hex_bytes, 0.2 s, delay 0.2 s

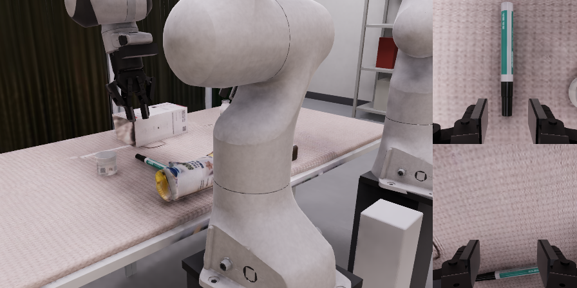R 34 208 1035, -35 92 -20, 50 0 -86, 43. L -197 246 958, 18 97 -18, -72 1 -69, 31. Camera 376, 0 32 95, 100 0 0

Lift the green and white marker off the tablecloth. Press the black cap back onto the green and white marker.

done
